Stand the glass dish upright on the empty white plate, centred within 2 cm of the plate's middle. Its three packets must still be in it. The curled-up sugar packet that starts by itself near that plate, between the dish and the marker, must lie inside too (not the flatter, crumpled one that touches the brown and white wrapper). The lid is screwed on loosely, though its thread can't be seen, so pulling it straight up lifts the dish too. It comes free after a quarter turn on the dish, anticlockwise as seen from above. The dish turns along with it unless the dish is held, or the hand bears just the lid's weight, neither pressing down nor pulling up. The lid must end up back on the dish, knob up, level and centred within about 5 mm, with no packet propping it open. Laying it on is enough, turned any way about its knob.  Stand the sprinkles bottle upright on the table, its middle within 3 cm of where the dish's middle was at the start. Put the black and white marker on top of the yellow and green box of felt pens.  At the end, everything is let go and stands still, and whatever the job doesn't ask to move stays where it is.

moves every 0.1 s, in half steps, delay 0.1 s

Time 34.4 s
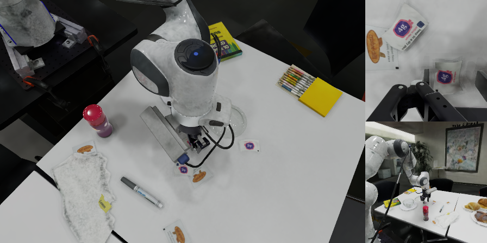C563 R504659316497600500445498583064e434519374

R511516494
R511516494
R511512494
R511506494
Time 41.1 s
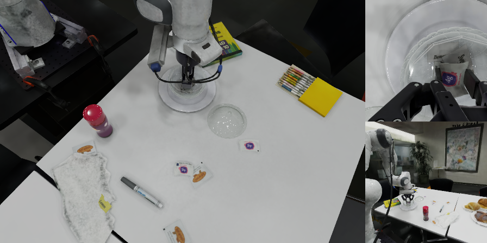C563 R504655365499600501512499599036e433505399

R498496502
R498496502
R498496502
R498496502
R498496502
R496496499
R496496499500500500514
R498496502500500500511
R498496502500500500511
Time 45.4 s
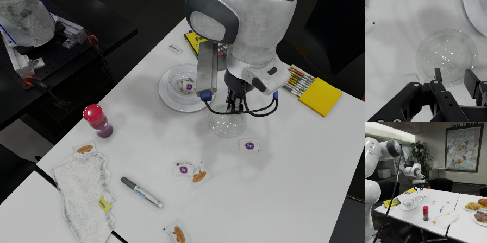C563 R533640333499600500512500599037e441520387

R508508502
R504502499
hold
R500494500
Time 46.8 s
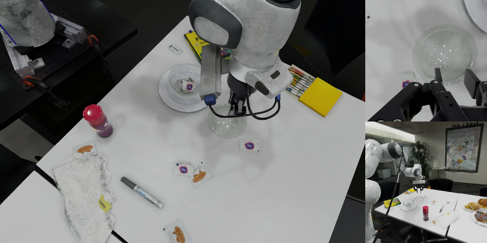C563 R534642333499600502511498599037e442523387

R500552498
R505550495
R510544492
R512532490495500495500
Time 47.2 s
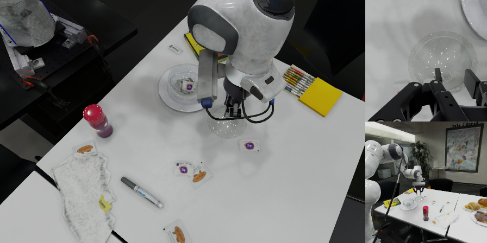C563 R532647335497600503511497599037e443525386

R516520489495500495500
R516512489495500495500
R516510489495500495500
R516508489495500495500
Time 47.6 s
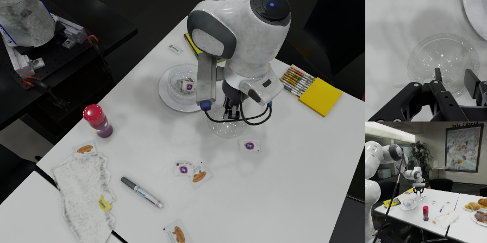C563 R532649335497600503511497599037e444526386

R516508489495500495500
R514510491
R509508494
R507506495
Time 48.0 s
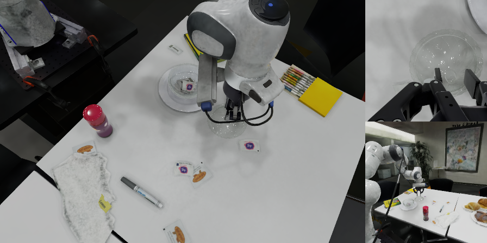C563 R533650334499600502511498599037e444526386

R505502497
hold
hold
hold
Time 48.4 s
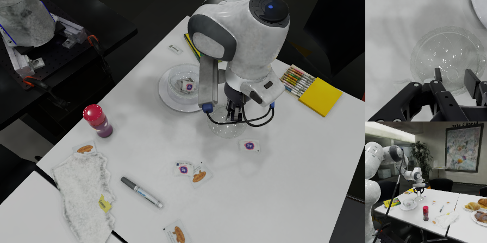C563 R534650333499600501511499599037e444527386

hold
hold
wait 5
R496500501502500500463
R498500502502500500463
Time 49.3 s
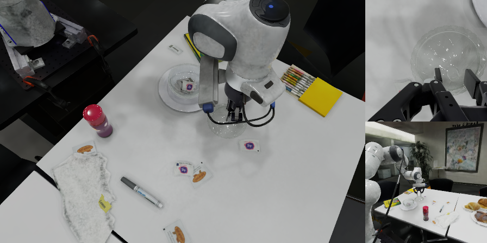C563 R534650333499600501511499599035e444527386

R498500502502500500466
R498500502502500500476
R496500499500500500486
R496500499500500500486
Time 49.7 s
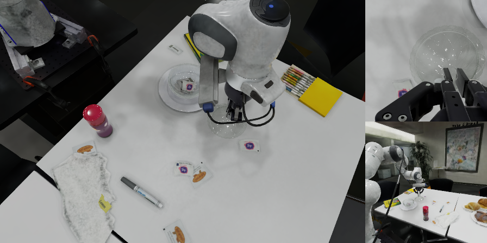C563 R534650333499600501511499599015e444527386

R496500499500500500486
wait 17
R500490500
R500478500
R500448500
R504418503
R504392511
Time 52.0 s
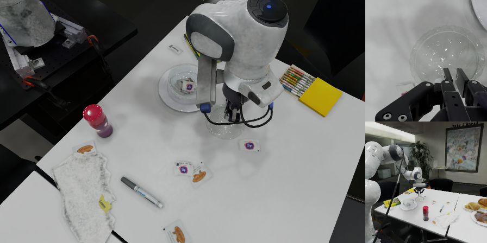C563 R533649332499600501512499599015e443525386

R500378520
R485388536
R468406551
R445436571499496504490
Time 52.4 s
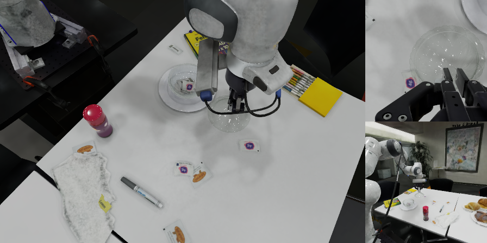C563 R533635333501600502513498599015e439518388

R430458586499496506490
R420472594
R420476596
R418476598494500499490
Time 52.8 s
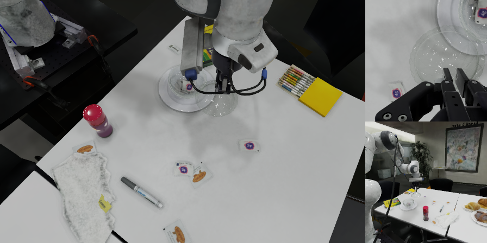C563 R523631344498600504511496599015e433507393

R418476596495500497490
R423476591495500497490
R428476584495500497490
R447482563495500497490
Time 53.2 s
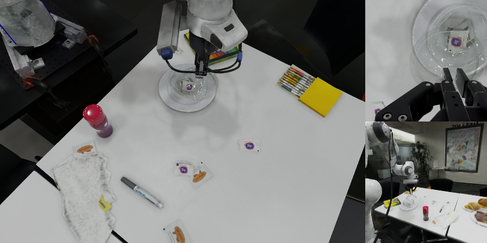C563 R510632357497600504511496599015e425498398

R464488548495500495490
R487494526495500495490
R502502511493500495490
R516500503493500495490
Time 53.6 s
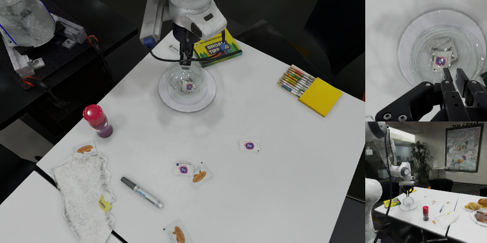C563 R502633364497600504511496599015e420494401

R522498500495500497490
R520496502
R520494502
R520494502
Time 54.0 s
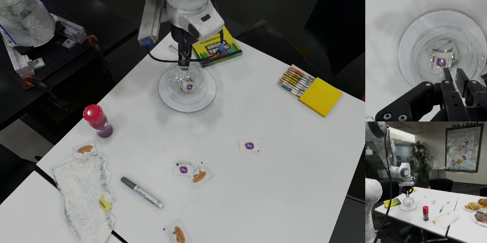C563 R502634364498600503511497599015e420494401

R520494502
R520494502
R520494502
R518494500
R517494497
R513496494
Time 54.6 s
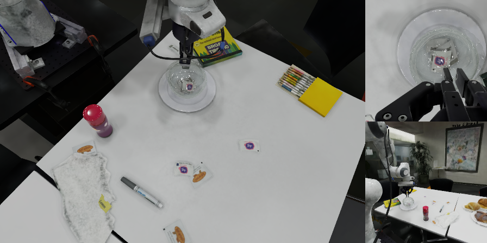C563 R503633365498600502511498599015e420494401

R509500494
R503502495
R501504496
R498502498
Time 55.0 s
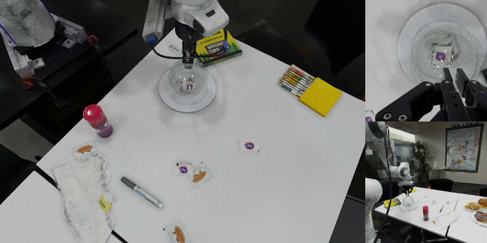C563 R505633365499600501511499599015e421494401

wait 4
R498502502
R498506502
R498512502
R498518502
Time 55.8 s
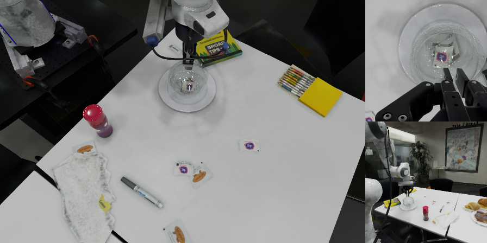C563 R504634365499600501511499599015e421494401

R498520502
R500520502
R500518500
R502514500
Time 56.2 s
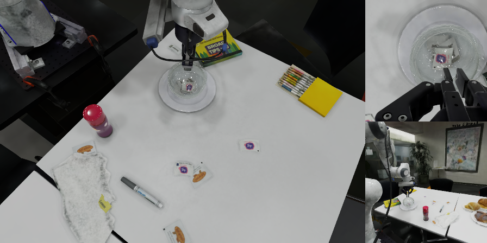C563 R504635365498600501511499599015e422495401

R504510501
R504506501
R504504501
R504504501
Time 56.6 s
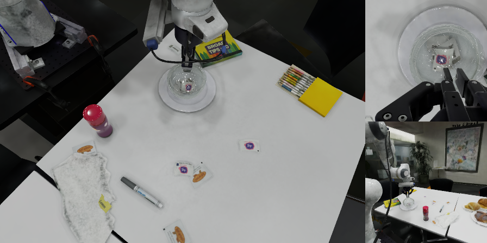C563 R504636364497600501511499599015e423495401

R504502503
R504502503
hold
hold
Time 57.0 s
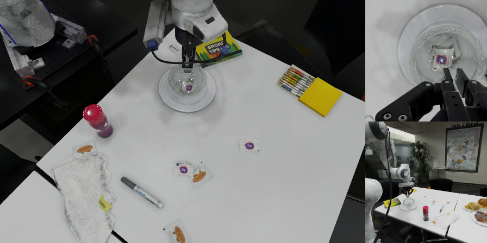C563 R504637364498600501511499599015e423496401

hold
hold
hold
hold
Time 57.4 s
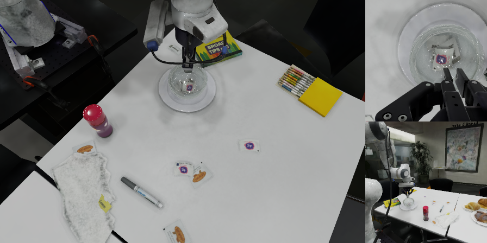C563 R504637364499600501511499599015e423496401

hold
R497500504500500500532
R498500502500500500532
R496500501500500500531
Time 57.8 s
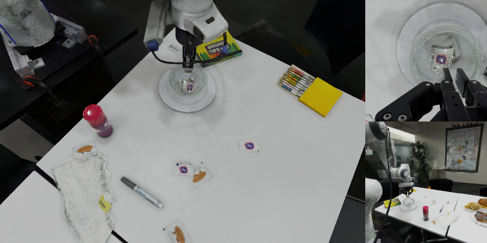C563 R505637365499600501511499599020e423496401

R494500499500500500522
R494500499500502500513
R494500499
R496498499
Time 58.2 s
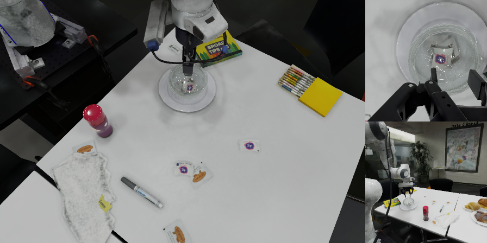C563 R505637365499600501511499599047e423496401

R496498497
R498496498
R498496500
hold
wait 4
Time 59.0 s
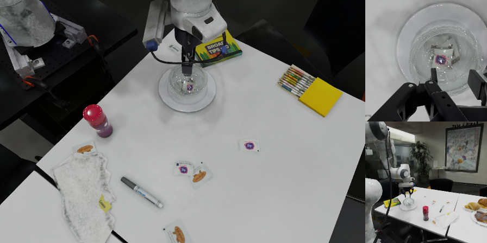C563 R504637365499600502511499599047e422495401

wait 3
R500490500
R500478500
R500448500
R496422499
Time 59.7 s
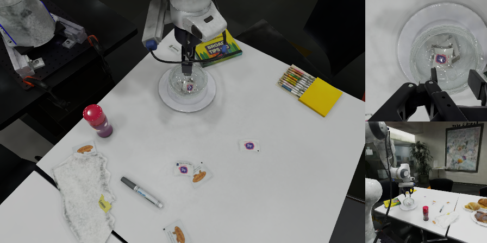C563 R505635364500600501512499599047e421495401

R462420486499500504509
R430426470499500506509
R385452445499502506506
R351474428501504506500
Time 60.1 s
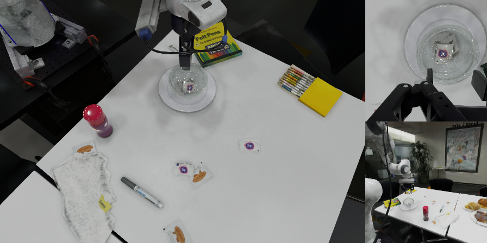C563 R502625361502600501513498599056e414490401

R331488418501504506512
R326492411499502504512
R332492410498502502509
R338492413
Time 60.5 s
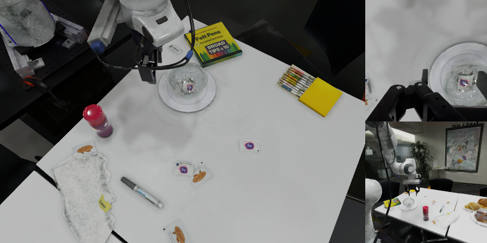C563 R479624348499600502518498598068e402485398

R341492416498500500510
R344492414498500500510
R352494416498500500508
R359498417496500497500
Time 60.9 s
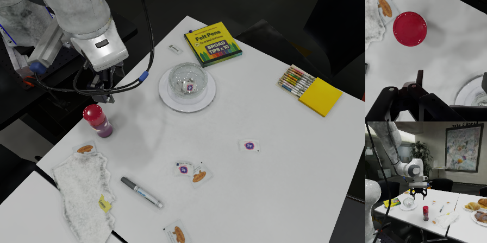C563 R455624335499600503522498598078e391482396

R404510440
R444524464
R479520484498494502500
R498516491498494502500
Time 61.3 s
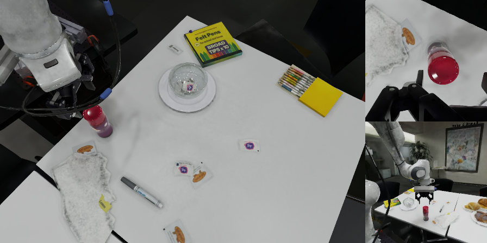C563 R439625328500600502524498597078e386481395

R504510489
R507506487
R507506487
R507506487
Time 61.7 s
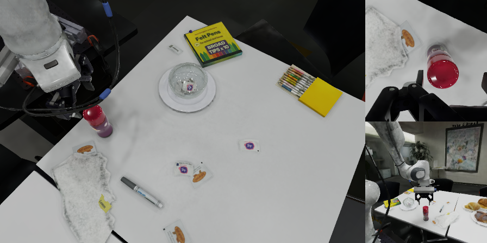C563 R439626328500600502523498597078e386481394

R506506489
R504504489
R504500491
R502498490
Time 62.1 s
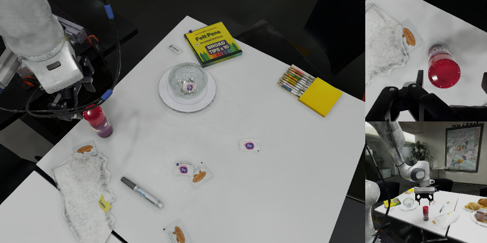C563 R439627327500600502521498598078e387482394

R501498494
hold
hold
R498498502
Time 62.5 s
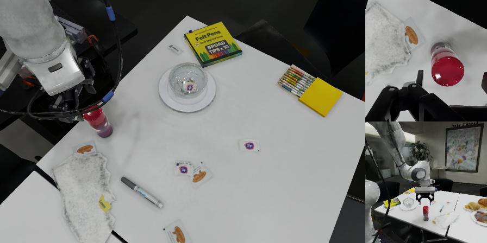C563 R440627326499600501521499598078e388482394

R497498504
R497498504
R497498504
R497498504
R497498504
R499498504
R504508503
R508516502
R511534498
R513552494
R513562488
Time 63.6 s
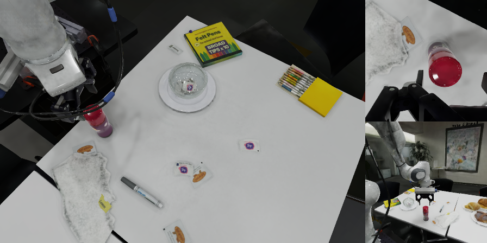C563 R440629327500600503522497598078e390482393

R509568485
R503558482495500503500
R502548480495500503500
R502530480
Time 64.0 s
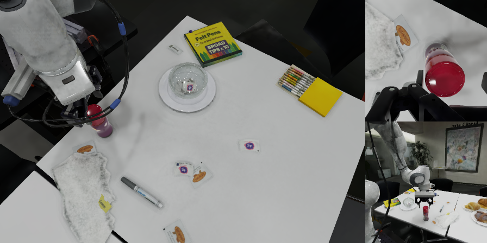C563 R441636328500600504522496598078e398485391

R504516480
R503508482
R503504484
R503504486
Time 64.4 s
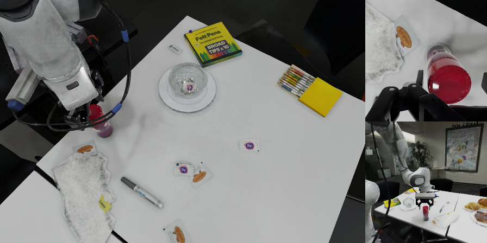C563 R441639327499600504522497598078e401486390

R502504488
R502504492
R501504496
hold
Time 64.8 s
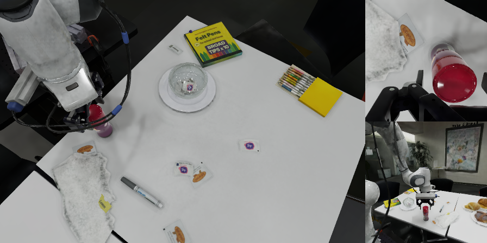C563 R442639326499600502522498598078e402487389

hold
hold
hold
R500498500500500500460
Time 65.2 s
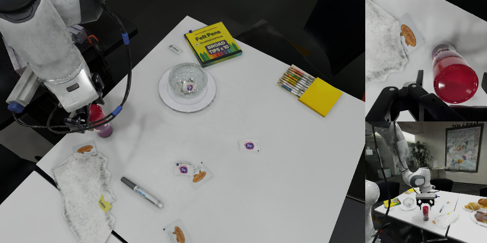C563 R442640325499600502522499598078e403487389

R500498502500500500460
R500498502500500500460
R500498502500500500460
R500498502500500500460
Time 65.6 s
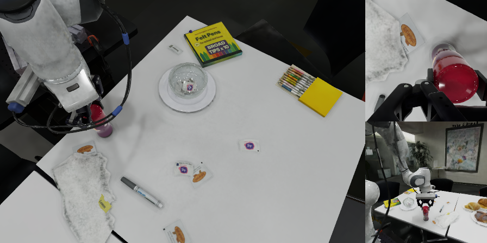C563 R442640325499600502522499598053e403487389

R500498502500500500460
R500498502500500500460
R500498502500500500460
hold
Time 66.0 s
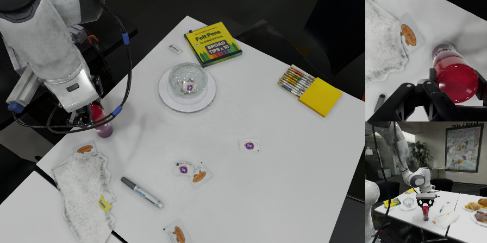C563 R442640325499600502522499598050e402487389

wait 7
R500488502
R500476502
R504448503
R509422506
R542420512502504498490
R576426517504508499490
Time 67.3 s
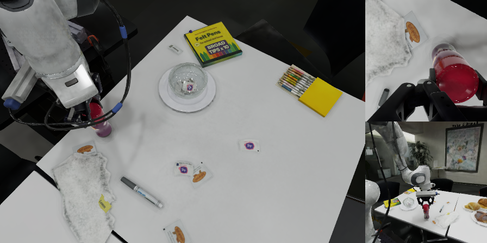C563 R443634324499600500521500598050e399485391

R620450520504510499490
R651472518504512503490
R670490515503514505490
R681506511503516507490
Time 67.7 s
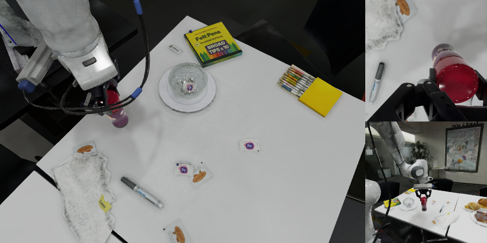C563 R459625328502600500524499597050e397484394

R684516508503516507490
R685520504503516507490
R687520502505516507490
R689520503505516507490
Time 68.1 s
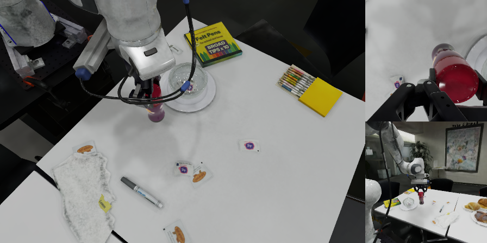C563 R485623331502600500530500595050e410489394

R691520503505516507490
R693524505503516507490
R688530509503516505490
R683536512503514505490
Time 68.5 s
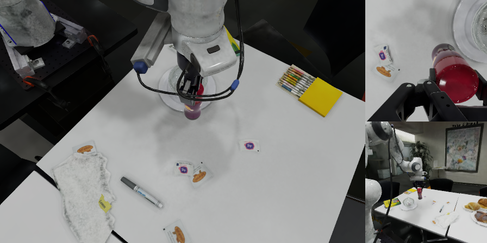C563 R510623332502600500537500593050e425499394

R647556509505512505490
R613572504505510505490
R571584500505506505490
R541588498505504505490
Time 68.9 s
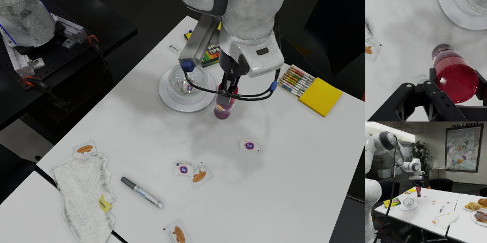C563 R530628334501600499541500591050e437511393

R523574498505504505490
R516556499505504503490
R516538501506504501490
R516528503506504499490
